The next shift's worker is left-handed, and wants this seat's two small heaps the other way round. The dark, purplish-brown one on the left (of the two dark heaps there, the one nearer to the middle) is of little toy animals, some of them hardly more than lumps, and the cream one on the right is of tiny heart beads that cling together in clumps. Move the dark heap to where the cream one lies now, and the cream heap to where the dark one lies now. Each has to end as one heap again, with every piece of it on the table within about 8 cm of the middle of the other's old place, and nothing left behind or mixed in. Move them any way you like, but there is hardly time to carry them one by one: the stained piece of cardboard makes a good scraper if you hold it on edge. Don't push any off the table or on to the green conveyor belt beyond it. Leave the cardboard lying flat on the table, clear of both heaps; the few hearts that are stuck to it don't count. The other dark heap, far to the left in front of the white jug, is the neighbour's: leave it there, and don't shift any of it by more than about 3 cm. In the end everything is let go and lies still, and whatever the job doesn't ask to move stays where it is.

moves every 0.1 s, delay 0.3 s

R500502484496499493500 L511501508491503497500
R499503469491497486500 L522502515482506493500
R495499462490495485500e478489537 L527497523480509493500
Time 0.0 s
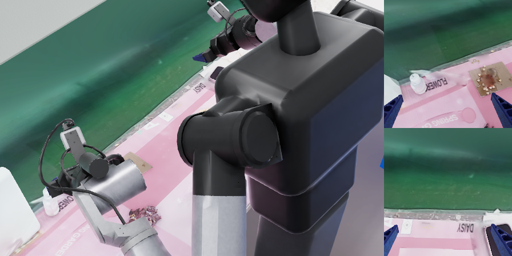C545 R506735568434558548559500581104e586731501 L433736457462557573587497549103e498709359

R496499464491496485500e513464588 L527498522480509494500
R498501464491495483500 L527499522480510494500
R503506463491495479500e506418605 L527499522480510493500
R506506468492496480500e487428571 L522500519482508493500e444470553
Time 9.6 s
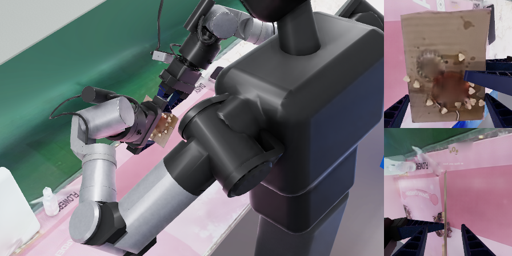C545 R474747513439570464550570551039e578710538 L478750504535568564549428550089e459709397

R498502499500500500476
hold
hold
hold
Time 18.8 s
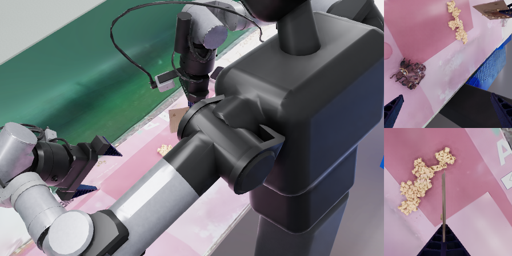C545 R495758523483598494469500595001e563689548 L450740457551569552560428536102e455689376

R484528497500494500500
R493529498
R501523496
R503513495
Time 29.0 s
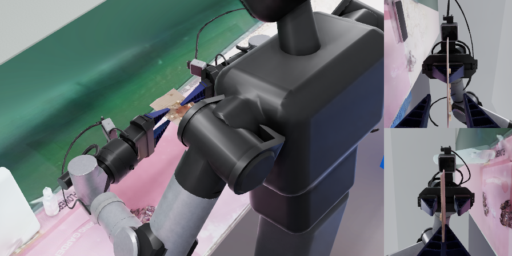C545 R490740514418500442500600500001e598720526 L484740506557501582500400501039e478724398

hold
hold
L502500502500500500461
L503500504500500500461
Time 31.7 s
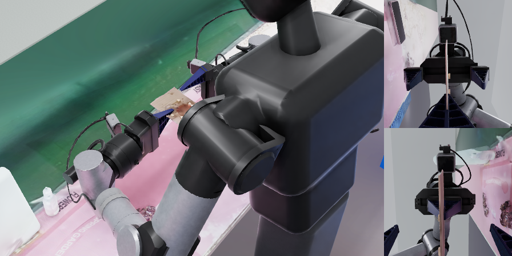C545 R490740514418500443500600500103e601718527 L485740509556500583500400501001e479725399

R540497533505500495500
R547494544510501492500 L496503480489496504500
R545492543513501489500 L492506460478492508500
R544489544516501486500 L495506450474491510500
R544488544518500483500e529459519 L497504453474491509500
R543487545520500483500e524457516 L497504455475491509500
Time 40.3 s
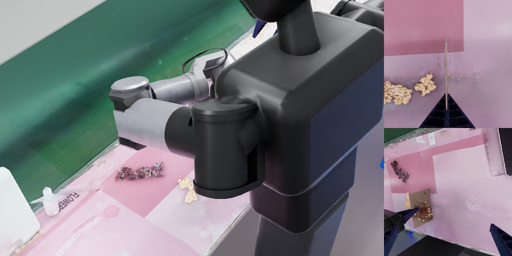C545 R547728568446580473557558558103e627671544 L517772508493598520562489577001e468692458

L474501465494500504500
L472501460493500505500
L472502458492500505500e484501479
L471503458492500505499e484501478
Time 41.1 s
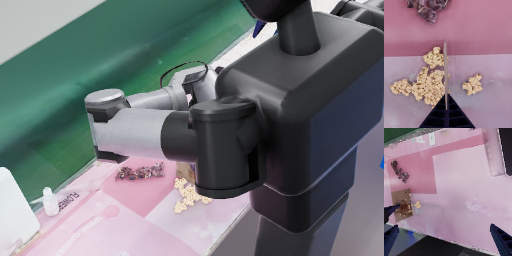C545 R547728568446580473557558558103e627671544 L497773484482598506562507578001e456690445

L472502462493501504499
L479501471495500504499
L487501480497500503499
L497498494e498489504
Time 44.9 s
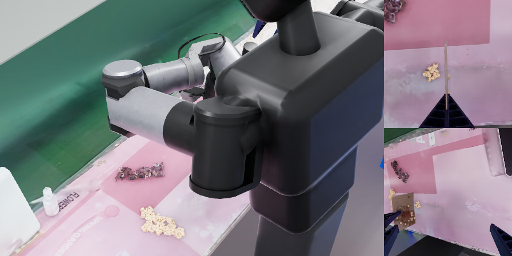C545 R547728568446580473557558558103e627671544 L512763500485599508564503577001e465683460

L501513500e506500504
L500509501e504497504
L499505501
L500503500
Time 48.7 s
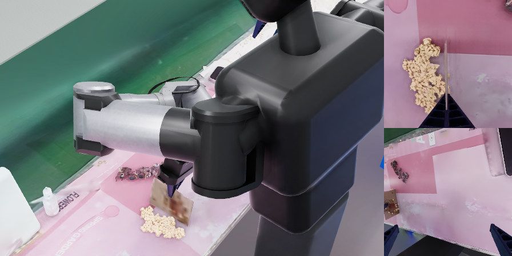C545 R547728568446580473557558558103e627671544 L485773465471595491558525577001e450680442

L489478484515513483499e464465419
L486482472517514480500
L488484473517514480500
L486486474517513480499
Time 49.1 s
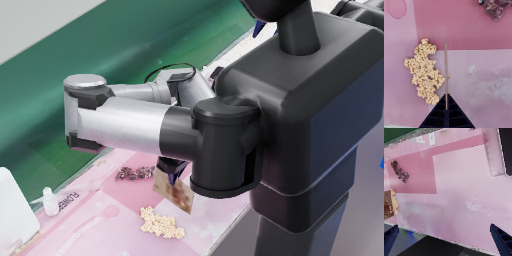C545 R547728568446580473557558558103e627671544 L484763466479598500565514575001e447673434

L484487475517512480499
L480489476518511480500e531469433
L476489478520512478500e527479451
L477491486517508485500e519486468
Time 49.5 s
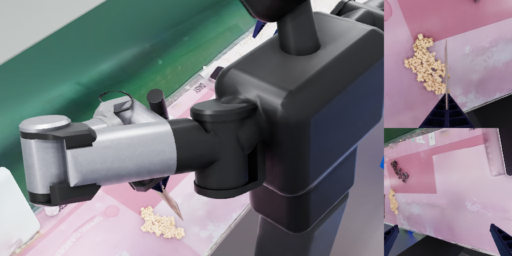C545 R547728568446580473557558558103e627671544 L479757456511596524579477557001e443657393

L477491495515504491500e514489478
L478493500512500496500e510492486
L484497500506498499500e505495493
L495500499
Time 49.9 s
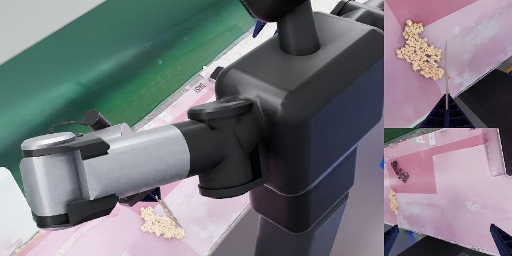C545 R547728568446580473557558558103e627671544 L477755449534589532578455543001e448651379

hold
hold
hold
hold
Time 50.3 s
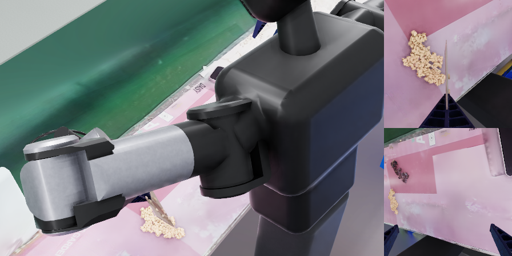C545 R547728568446580473557558558103e627671544 L473754449535585539576450540001e450650376

L511504500500513503500
L523508500500526506500
L531509502500531506500
L531508503500530506500
L531509502500530506500
L532510501500530505500
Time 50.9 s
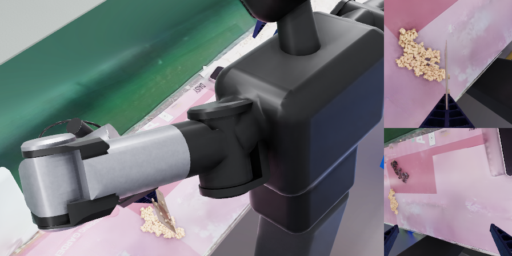C545 R547728568446580473557558558103e627671544 L478757449539587530587455521001e448653380

L528514500499526504500
L523517500500523504500
L514524500500516503500e496529521
L508530500500509502500e499531514
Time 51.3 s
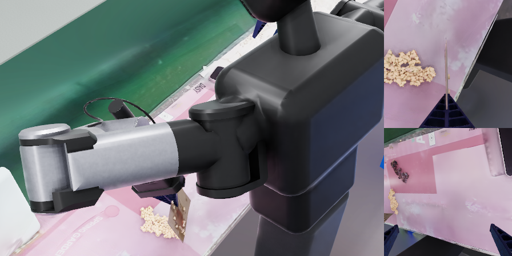C545 R547728568446580473557558558103e627671544 L490762449540591512591462483001e442660392

L500523501500503501500
L496511501
L491505503501500502500
L490503504501500504500
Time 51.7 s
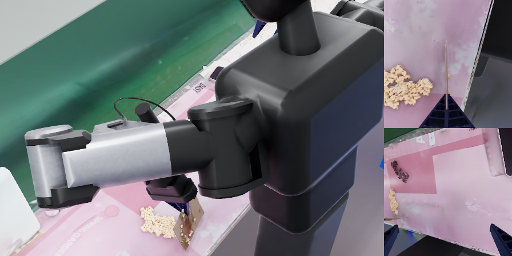C545 R547728568446580473557558558103e627671544 L495771449538593505587466464001e441670401

L485501506502500505500
L480499508502500506500
L474499510503500508500
L470498512504500510500
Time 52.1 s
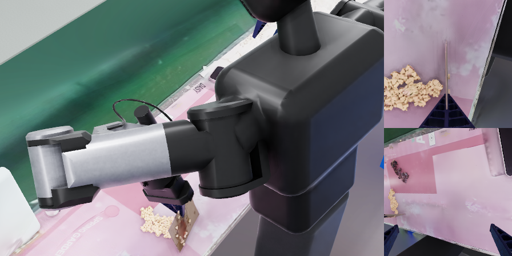C545 R547728568446580473557558558103e627671544 L492774451534594506588470464001e441671402

L469498512504500510499
L470499512504500510499
L476499510503499508500e501502496
L480499508503500506499e501503495
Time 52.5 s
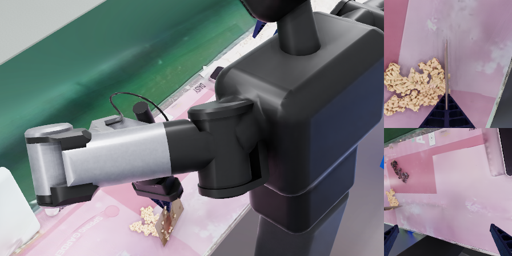C545 R547728568446580473557558558103e627671544 L482773455524597509591481463001e441669402

L494498502501500503500
L504496498
L510481497
L510468498
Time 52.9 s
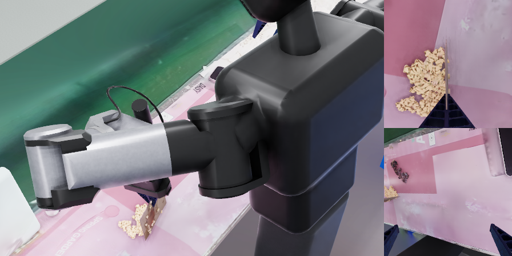C545 R547728568446580473557558558103e627671544 L474773458514598513592492462001e441669401

L501469492501492495500
L493476485500484490500
L486481480499480490500
L485482480498479490500
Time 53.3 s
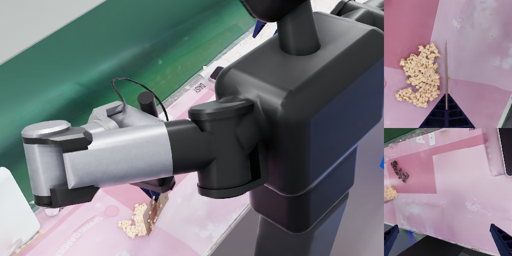C545 R547728568446580473557558558103e627671544 L476765456515598513593491465001e441664398

L486482479498479489500
L485482479499480490500
L490490487499488495500
L495498496500496499500
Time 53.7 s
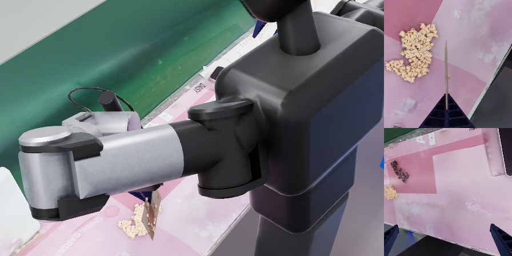C545 R547728568446580473557558558103e627671544 L472756448526595516596475491001e445655385

hold
hold
hold
hold
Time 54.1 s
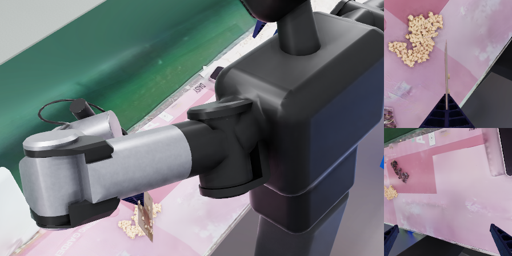C545 R547728568446580473557558558103e627671544 L469753444530593520595468505001e449650378

L485503517499495504500
L470507534498491508500
L463507544498491510500
L463508543498491509500
L463508544498490509500
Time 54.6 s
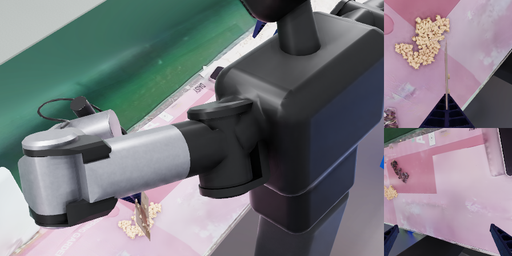C545 R547728568446580473557558558103e627671544 L466754448526595520595472511001e447652381

L463508543498490510500
L464508543498491510500e493523537
L465509541498490509500e495525537
L472514535499491507500
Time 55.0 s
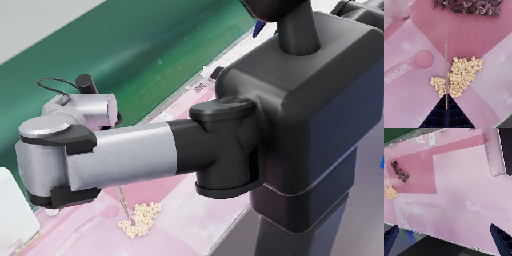C545 R547728568446580473557558558103e627671544 L451758465510598519595485526001e442660396

L477518529499493506500
L486524519499496504500
L494529512499497503500
L501523504
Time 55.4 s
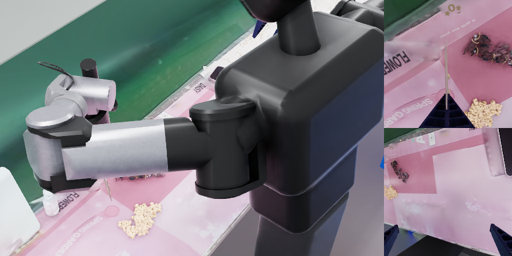C545 R547728568446580473557558558103e627671544 L438764483496598517592497539001e440669411

L506513502
L508506504
L513504505
L519502507
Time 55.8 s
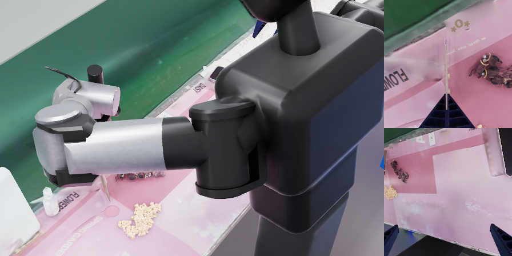C545 R547728568446580473557558558103e627671544 L437772486493598517591500542001e441674418

L524500510
L535500516
L542500519e507514520
L547500521e509517523
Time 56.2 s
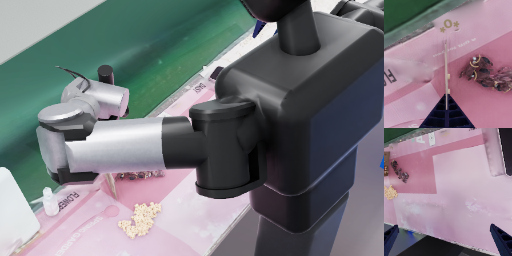C545 R547728568446580473557558558103e627671544 L444773489492598516590500543001e442676422

L547500521
L547500521
L547499522
L545499521
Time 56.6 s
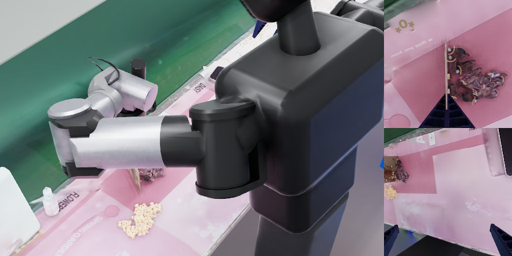C545 R547728568446580473557558558103e627671544 L459773496492598516590501543001e445680429

L544499521
L543500520e522515529
L542500521e525516528
L533500516
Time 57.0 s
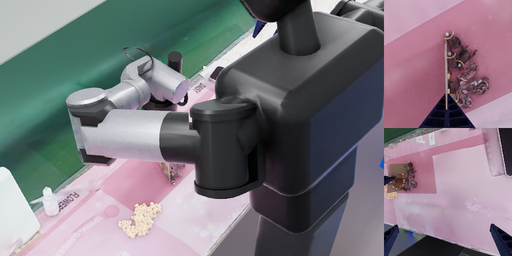C545 R547728568446580473557558558103e627671544 L478773504493598516591500542001e451685441

L521500511
L504497504
L495495499
L490480497
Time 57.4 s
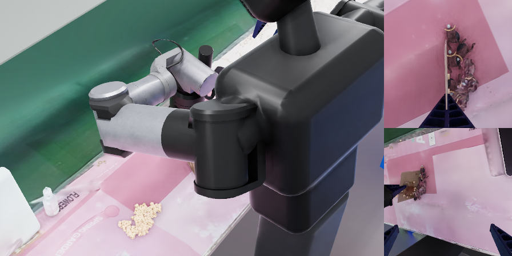C545 R547728568446580473557558558103e627671544 L493773510493598516591500542001e459689450

L492467497
L497464491501489500500
L502468481501476500500
L506469477500472500500e495495495
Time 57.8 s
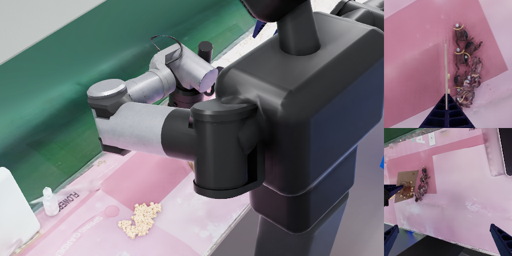C545 R547728568446580473557558558103e627671544 L491768510493599515591500542001e458687450

L505468478500473500500
L504481488501485500500
L502493498
hold
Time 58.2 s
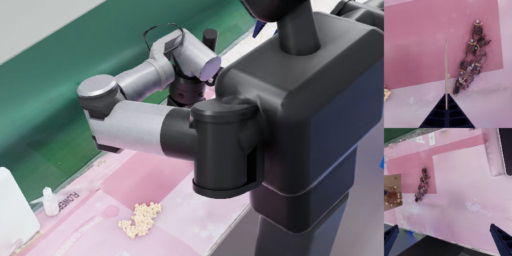C545 R547728568446580473557558558103e627671544 L491755502488599512571500571001e455683448

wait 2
L504504491500489501500
L509510481500478500500
L513515475499476499500
L512514475499475500500e500501500
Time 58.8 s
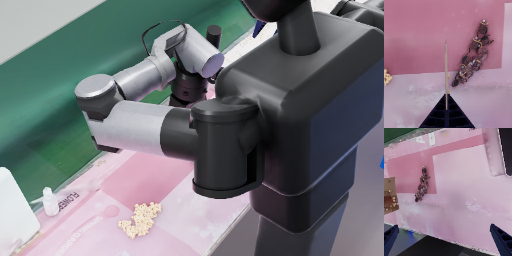C545 R547728568446580473557558558103e627671544 L492752500486598511562500579001e454683448

L512515475499476500500e500497502
L510514476500478501500
L509518481500481500500
L509522484499484499500
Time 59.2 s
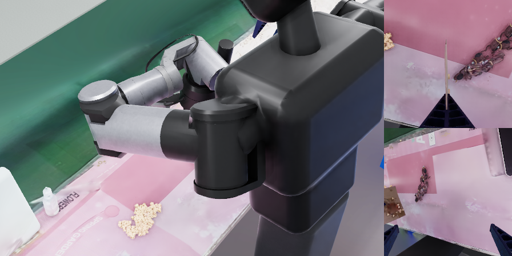C545 R547728568446580473557558558103e627671544 L497757491483598505528500596001e456686447

L505527491499490500500e503502503
L503531496499495500500e503500505
L498521502
L499512504500499500500
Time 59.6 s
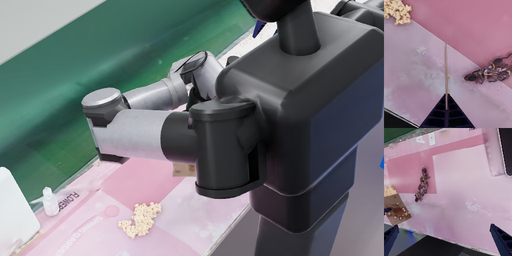C545 R547728568446580473557558558103e627671544 L500765484483598501502499600001e457690447

L499506509502500500500
L499504510503500500500
L499503516504500501500e502495507
L499502520504500501500e503495508
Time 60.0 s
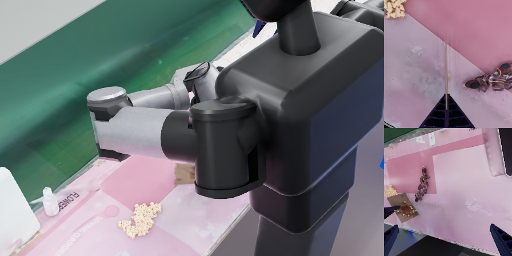C545 R547728568446580473557558558103e627671544 L500772486482598501499499600001e458690448

L498501532507500501500
L498501539510499500500
L498500543510499500500
L498501542510500500500
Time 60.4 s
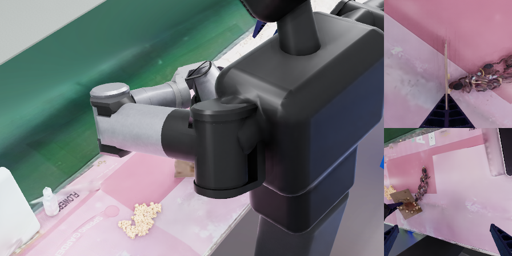C545 R547728568446580473557558558103e627671544 L500773495482598509499491600001e459689451

L497501543510500501500
L497502542510500501500
L498502543510500500500e511510506
L497502543510499500500e512511505
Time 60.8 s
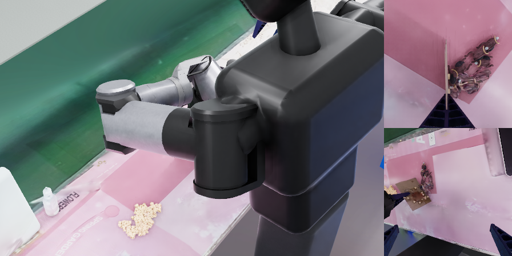C545 R547728568446580473557558558103e627671544 L500773510482596522499478598001e462690453

L498503531507499500500
L498502520505499500500
L499500506
L500498494
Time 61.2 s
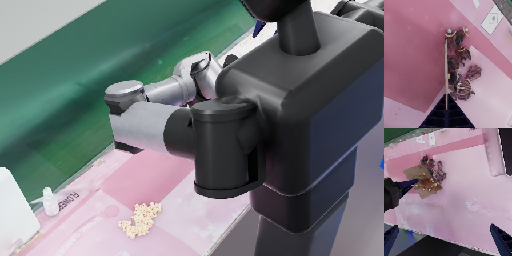C545 R547728568446580473557558558103e627671544 L500774527482592535499464593001e466693456

L500483489
L501470489
L504468491495509501500
L507474489490518502500
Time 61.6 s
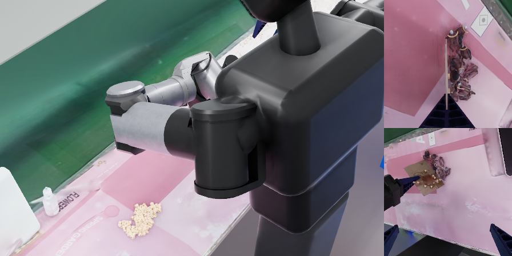C545 R547728568446580473557558558103e627671544 L499772529482591538498461592001e466692456

L505475489489520503500
L505476489489519503500e500484507
L506477489488519502500e504487509
L508478489488519502500
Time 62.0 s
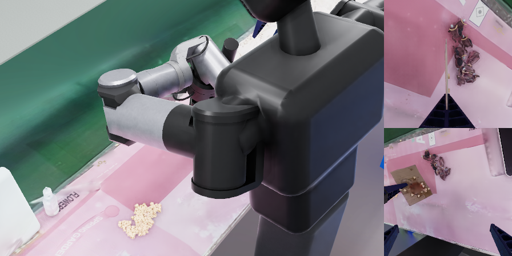C545 R547728568446580473557558558103e627671544 L501760523486595529518473595001e463684457

L504486496494510501500
L501495501
hold
hold
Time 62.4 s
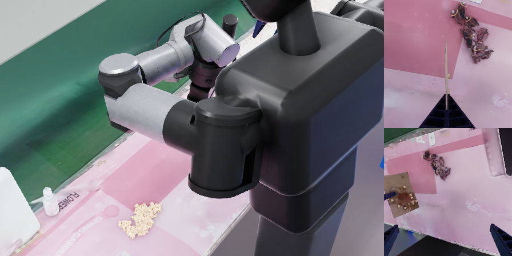C545 R547728568446580473557558558103e627671544 L504753519489598519540487591001e464679460

hold
L482506505498511502500
L465511511497523503500
L453513513497524504500
L455514512497524503500
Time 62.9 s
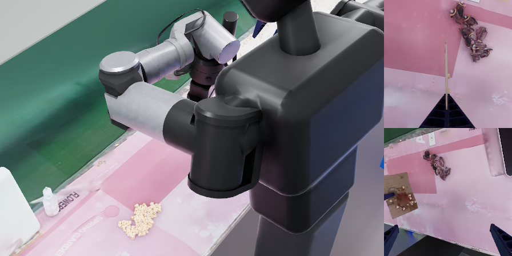C545 R547728568446580473557558558103e627671544 L502753520490598519549489587001e463678460

L457515511496523503500
L458516510496522504500
L466519509497519503500
L473521508498516502500e507513503
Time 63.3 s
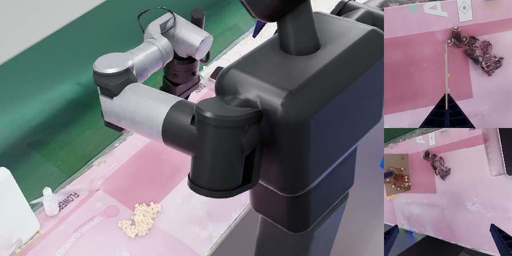C545 R547728568446580473557558558103e627671544 L487757525492598518575494566001e461677458

L485528505498509501500e509518503
L494531504499504500500
L501523502
L502514500500500500500
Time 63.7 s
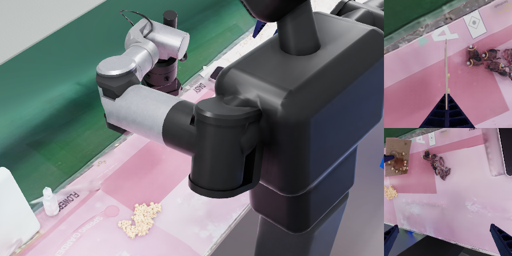C545 R547728568446580473557558558103e627671544 L474765529493598517590500543001e463680459

L507507503501500498500
L509505503501500497500
L515502506502500495500
L520501509503500494500
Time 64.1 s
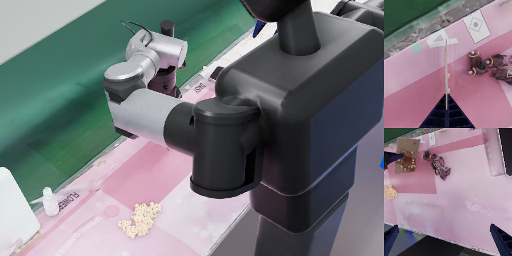C545 R547728568446580473557558558103e627671544 L475772531494598517592499540001e466685460

L528502512504500491500
L533502514504500489500
L535502515504500489500
L535502516505499489500
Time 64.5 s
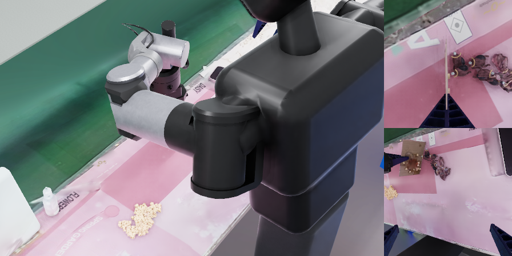C545 R547728568446580473557558558103e627671544 L482773534501598521591490540001e468686461

L527502512504499492500
L519502507502500494500
L506499502501500497500
L495497497
